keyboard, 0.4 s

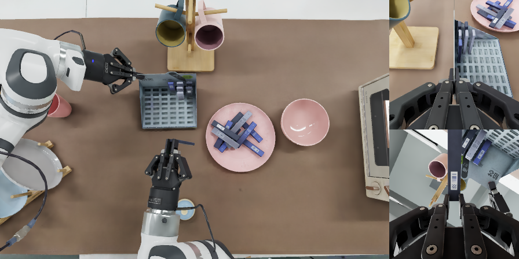R -58 661 41, 12 13 98, -86 51 4, 18. L -160 723 243, 77 63 2, 2 0 -100, 3. Camera 854, 0 99 12, 100 0 0

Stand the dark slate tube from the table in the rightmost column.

R> d18 r12 w48 i6 q3 j15 x17 L> x3
